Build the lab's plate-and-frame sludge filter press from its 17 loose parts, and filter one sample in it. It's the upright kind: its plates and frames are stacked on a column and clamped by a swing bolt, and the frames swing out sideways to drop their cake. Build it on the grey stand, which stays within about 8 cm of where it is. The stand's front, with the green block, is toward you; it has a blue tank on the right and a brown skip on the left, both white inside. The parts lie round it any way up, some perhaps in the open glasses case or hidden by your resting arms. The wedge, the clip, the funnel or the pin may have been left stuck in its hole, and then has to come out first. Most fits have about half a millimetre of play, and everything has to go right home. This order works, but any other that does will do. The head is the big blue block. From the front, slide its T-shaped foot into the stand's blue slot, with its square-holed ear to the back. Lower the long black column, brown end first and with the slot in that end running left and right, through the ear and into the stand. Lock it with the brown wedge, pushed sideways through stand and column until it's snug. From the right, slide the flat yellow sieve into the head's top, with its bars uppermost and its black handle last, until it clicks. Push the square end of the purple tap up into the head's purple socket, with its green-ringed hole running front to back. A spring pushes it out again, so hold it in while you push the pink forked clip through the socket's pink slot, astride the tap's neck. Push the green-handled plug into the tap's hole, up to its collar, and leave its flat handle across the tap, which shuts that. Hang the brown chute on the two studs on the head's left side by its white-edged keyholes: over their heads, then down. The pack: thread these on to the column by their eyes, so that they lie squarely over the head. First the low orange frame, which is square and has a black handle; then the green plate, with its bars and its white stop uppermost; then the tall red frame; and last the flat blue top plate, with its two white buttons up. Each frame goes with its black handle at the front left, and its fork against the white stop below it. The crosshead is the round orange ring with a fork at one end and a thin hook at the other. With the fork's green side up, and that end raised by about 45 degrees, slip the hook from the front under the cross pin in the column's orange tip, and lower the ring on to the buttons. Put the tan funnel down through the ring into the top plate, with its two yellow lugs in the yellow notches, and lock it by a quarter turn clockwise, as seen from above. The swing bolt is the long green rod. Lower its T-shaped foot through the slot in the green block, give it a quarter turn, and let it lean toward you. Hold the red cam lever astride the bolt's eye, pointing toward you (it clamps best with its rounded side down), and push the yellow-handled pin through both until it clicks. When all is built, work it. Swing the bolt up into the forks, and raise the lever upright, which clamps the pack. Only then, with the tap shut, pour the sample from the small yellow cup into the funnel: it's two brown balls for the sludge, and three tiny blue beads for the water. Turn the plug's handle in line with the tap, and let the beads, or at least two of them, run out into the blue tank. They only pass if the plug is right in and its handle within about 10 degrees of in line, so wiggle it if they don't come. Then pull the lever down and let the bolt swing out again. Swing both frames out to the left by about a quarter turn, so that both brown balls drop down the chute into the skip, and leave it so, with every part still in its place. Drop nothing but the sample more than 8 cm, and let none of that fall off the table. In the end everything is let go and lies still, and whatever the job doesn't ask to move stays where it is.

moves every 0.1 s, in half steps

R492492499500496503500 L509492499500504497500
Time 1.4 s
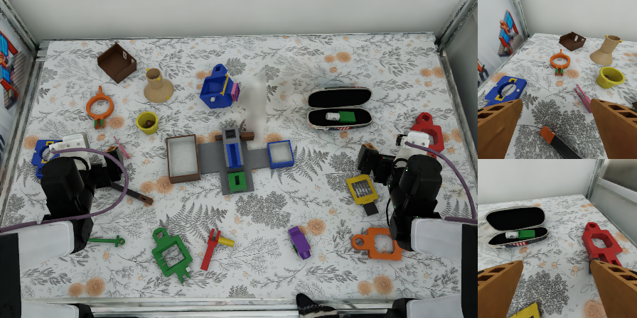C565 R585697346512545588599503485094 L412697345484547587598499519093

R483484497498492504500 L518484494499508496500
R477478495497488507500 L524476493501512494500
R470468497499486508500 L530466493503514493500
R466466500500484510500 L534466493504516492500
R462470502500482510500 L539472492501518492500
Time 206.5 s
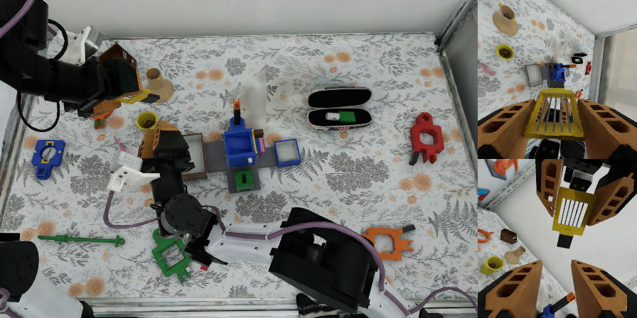C565 R460653338478480595562421498039 L452639344559576528579438503055

R509482496500502507500
R503498498
R500506500
R500506500
hold
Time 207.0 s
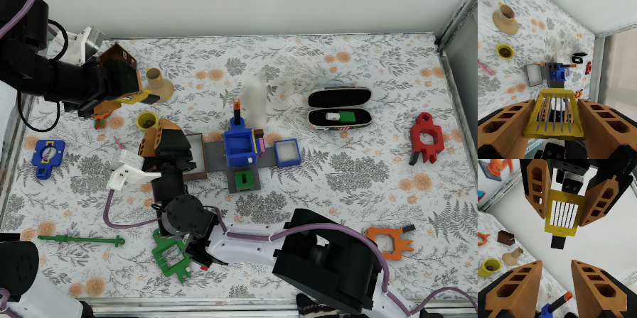C565 R461650337480479596564423497039 L452639344559576528579438503055

hold
hold
hold
R527498500490488500509 L520504498513510498490
R556496496482476498509 L541506495525518494490
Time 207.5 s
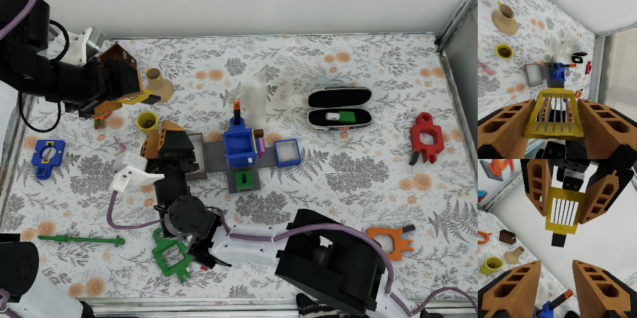C565 R464652336478482596564423500045 L453640343559576527579438502055

R550492498482476498505 L539504497525518494490
R551484506480470502500 L545494505537522493490
R550504511474466499500 L551488513547526491490
R537532510476470490500 L544494510540524491490
R540530508473466490500 L550490511543526489490
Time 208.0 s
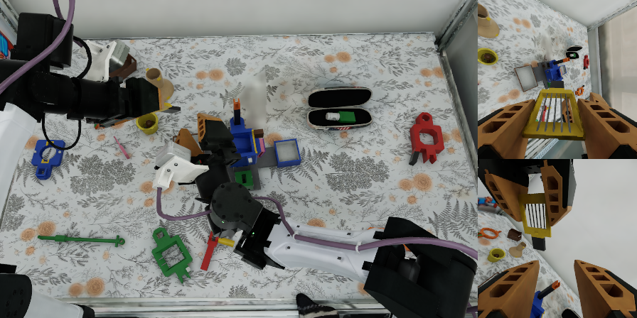C565 R478645335466490594566427516047 L461642340563572529577438486055

R541528503471460491500 L555488515551528488490
R534534500473466490500 L545490512542524490490
R542524500473464493500 L551486510546528489490
R544526496468458493500 L555482512552530487490
R537538496472464488500 L546488509543524489490
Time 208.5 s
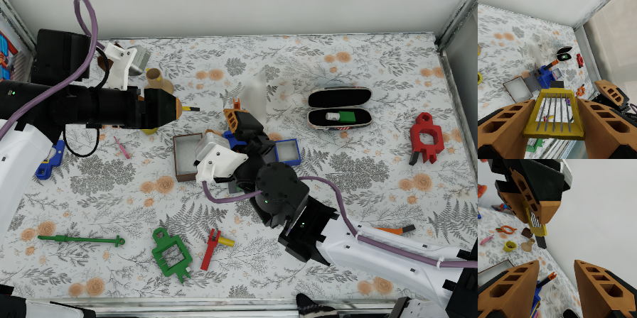C565 R489644335450502587561430537047 L469644340570563533571440464055

R544530496469464490500 L552484507548526488490
R543532489467458492500 L556480509552528487490
R532538487470462489500 L546482506545524487490
R546534489467462492500 L552480504548528488490
R546534482464456491500 L555480505552530487490
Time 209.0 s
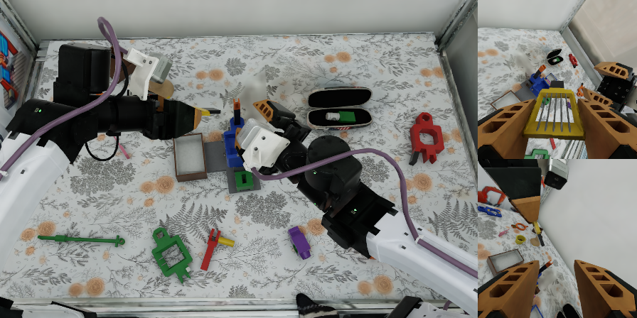C565 R502642335437513577554436555047 L478645339577554534563445445055

R534534483470462492500 L544482503546526489490
R546522482469460495500 L549482500548528488490
R545514477466454497500 L552480500552528487490
R535506480472460498500 L544480500545524487490
R545490480474458499500 L549480497548528488490
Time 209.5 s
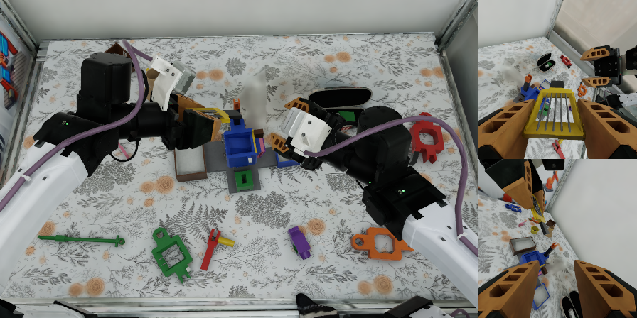C565 R517646336426528561542450575047 L488646338584544531550457425055

R547486473474452499500 L553478499554530486490
R539488475480458500500 L543486499545524487490
R526496479483466500500 L536494499536520489490
R507514475482468498500 L525496504529516492490
R507514483482470498500 L522498507527514493490
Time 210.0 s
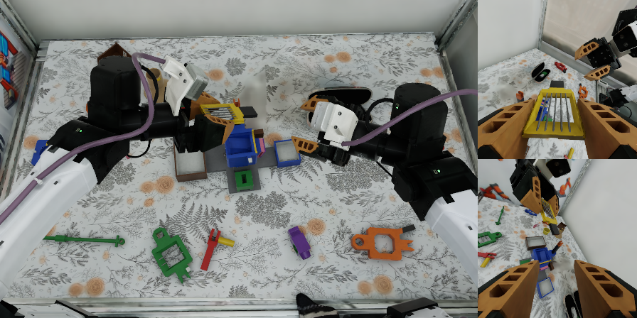C565 R524643332417533545529457586047 L494643337589535529540470413055

R517508493484476499500 L522504504523514494490
R521506495486478500500 L524510503521514495490
R520508493486478500500 L524518503519514496490
R520506493487478502500 L525522504519514496490
R520506493487480502500 L524522503518514494490
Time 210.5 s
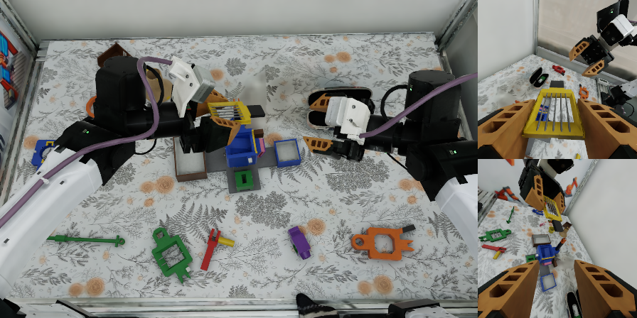C565 R528643332414536537522461590047 L497642336591531527534477409055

R521506492485480503500 L524520503518514494490
R521504492485480503500 L524518503518512494490
R521504492483480504500 L524516503519512496490
R520504490483480504500 L524518503519512496490
R521504488482480506500 L522520504519514496490
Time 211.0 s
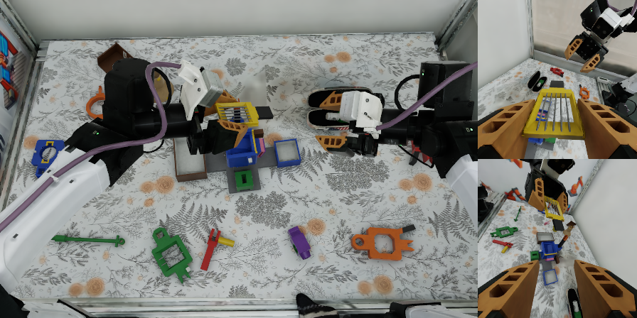C565 R533642332413539529516465592047 L500642336593527524529483406055

R522504487482480506500 L522520504519514496490
R522504487482480506500 L521520502519514496490
R522504487481480508500 L523518501518514494490
R514504485483484510500 L539518497530520493490
R508502484485488510500 L553522494539526492490
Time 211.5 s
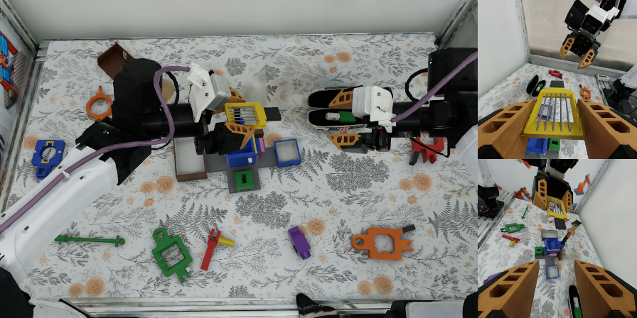C565 R537643332412542521508469595047 L505643335595524520522492403055

R501500484487490512500 L545522495534524493490
R500496493489492513500 L542520497536524492490
R500494497489494513500 L536512499536522492490
R503494500489496513500 L539510499537522490490
R502496499490496510500 L533506498530518491490
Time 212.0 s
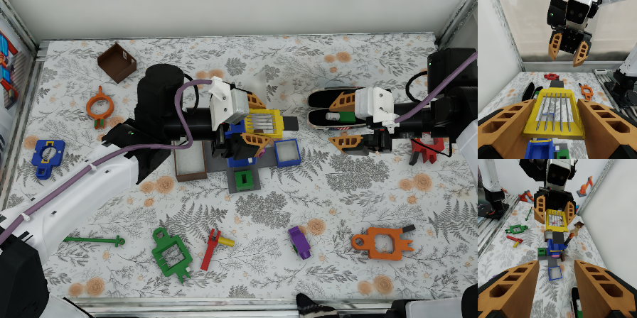C565 R538643332410540518506471596047 L512647334597520511510505401055

R499498496493498507500 L530498501530516491490
R498496494495498503500 L526492501529514489490
R498498497 L527492503527514490490
L527494503527514490490
L525496504526514491490
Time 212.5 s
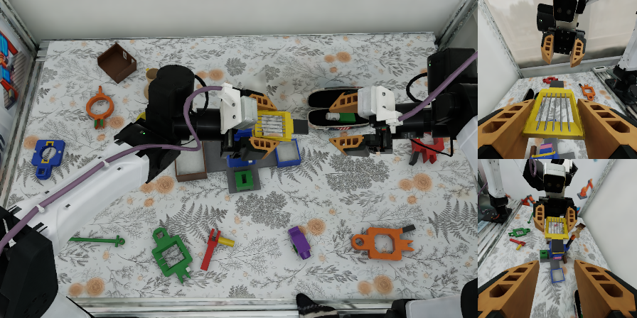C565 R537642331409538516506474596047 L516647333598517506503515401055

L522498504524514493490
L517498503520510493490
L512498503517508493490
L508498504513506493490
L506500505513506493490
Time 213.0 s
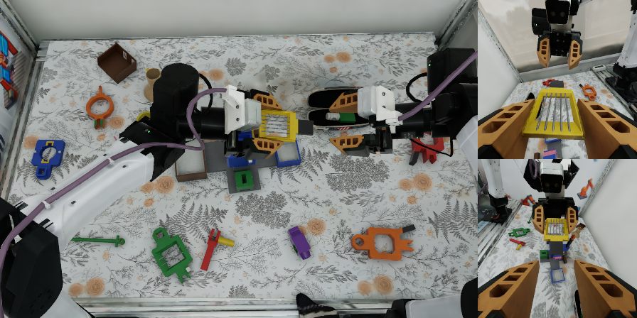C565 R537642331409538516506474596047 L518646332599516503500520402055

L507502507511504495490
L507502507511504495490
L505502507509502496490
L502498503508502497490
L501494502
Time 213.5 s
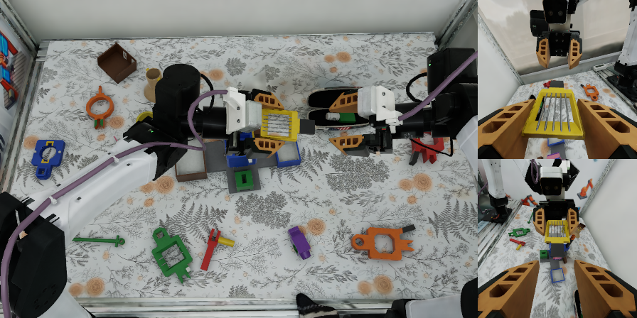C565 R537642331409538516506474596047 L519647333599514502499524403055

hold
hold
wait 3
R497504502500500500500
R492508503500500503500
R488510504
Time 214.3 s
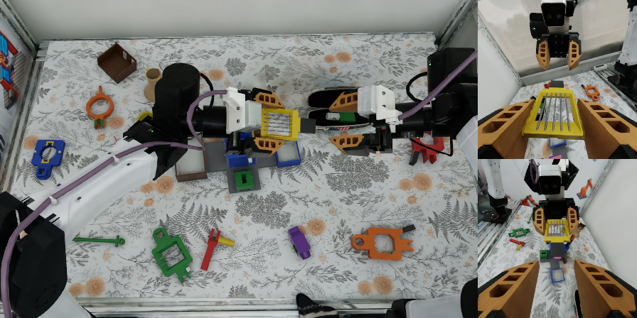C565 R537642331409538516507474596047 L519646333599513502498526403055

R485514503
R483518500498498504500
R482518498
R483516497
R483514497499498506500
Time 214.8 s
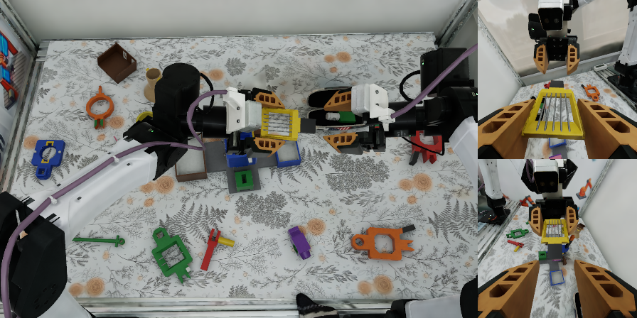C565 R535644333409537516507475597047 L519646333599513502498526403055

R482514496
R484510494
R484508494
R485504493
R484504492
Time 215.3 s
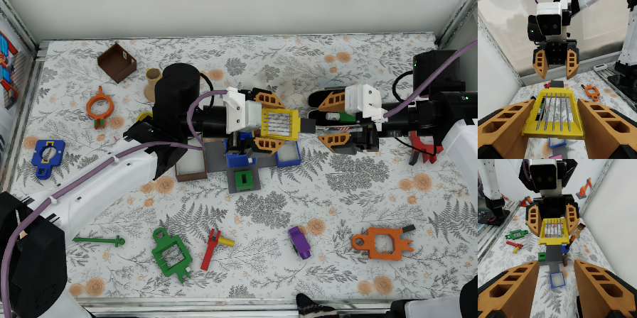C565 R533646333408536516507476597047 L519646333599513502498526403055

R484506492
R484506492
R484504492
R484504492
R484504492
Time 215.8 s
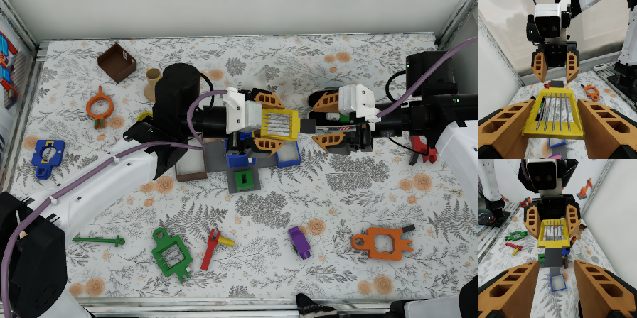C565 R531647334408536515507477597047 L519646333599514502498525403055

R486504490
R486504490
R486504490
R484504492
R485502493507500500500
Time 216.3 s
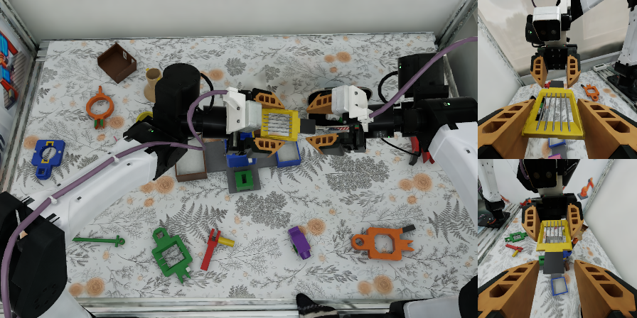C565 R529648334407535514507478597047 L519646333599514502498525403055

R485500493507500500500
R490498493507500500500
R493498490507500500500
R497498490506500498500
R497498490506500498500
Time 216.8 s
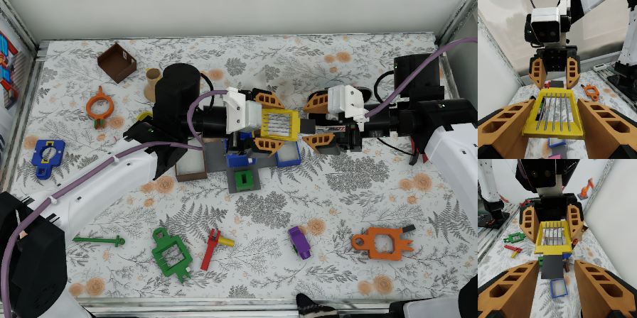C565 R527648335407535514507478597047 L519646333599514502498525403055

R497498490506500498500
R497498490506500498500
R497498490506500498500
R498498494
hold
hold
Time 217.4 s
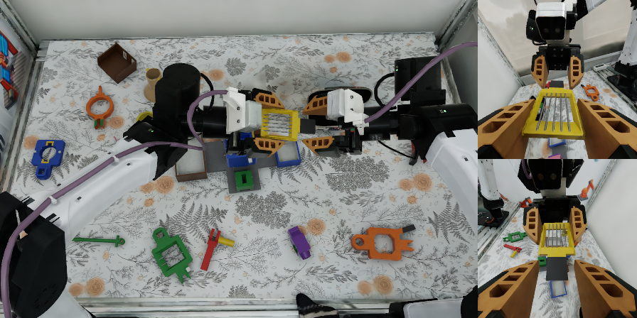C565 R527648333408535515507475597047 L519646333599514502498525403055

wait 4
R499498498502500499500
R498496497504498499500
R498496497
R498494497
R500496497
R500496497
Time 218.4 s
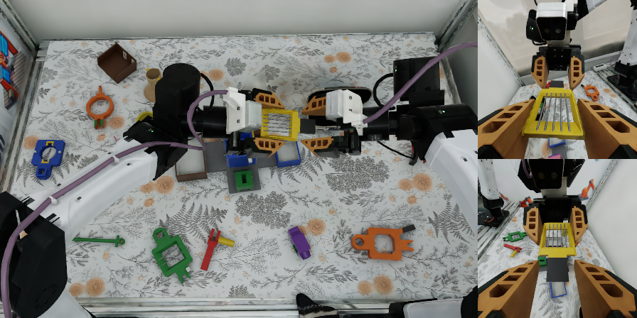C565 R527648333408535515506475597047 L519646333599514502498525403055

R500496497503500500467
R500496497503500500467
R500496500503500500482
R499496498502500499489
R499498498502498499489
R499498498500500500489
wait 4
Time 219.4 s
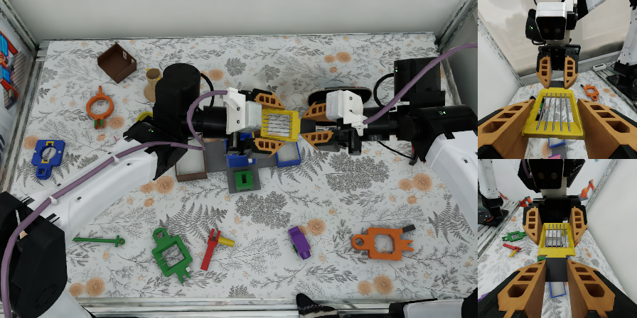C565 R527648333408535516506474596026 L519646333599514501498525403055

L500500500499500498514
L500500500499500498512
L500500500499500498509
hold
R502504503
